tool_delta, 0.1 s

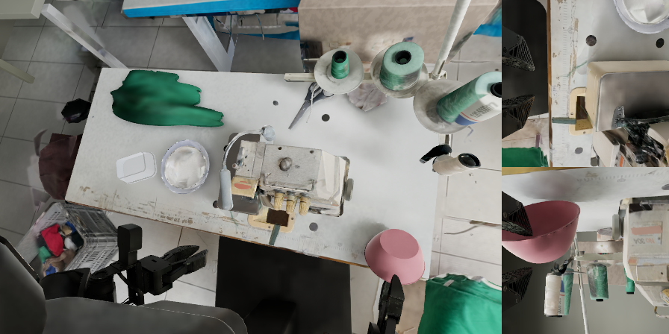R 136 756 -107, 27 0 96, 0 -100 0, 42. L -327 715 -56, 39 87 30, 92 -34 -21, 31. Camera 858, -26 94 21, 97 26 0

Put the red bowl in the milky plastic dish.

R502511515485500500472 L500500500500500500501
